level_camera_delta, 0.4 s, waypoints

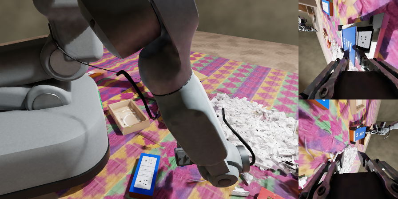R 179 493 555, 10 51 85, -14 -84 52, 44. L 134 552 990, 17 63 -75, -14 77 62, 19. Camera 663, 0 51 86, 100 0 0

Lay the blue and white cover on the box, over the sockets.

R500500499501500500500 L496523506511500503502
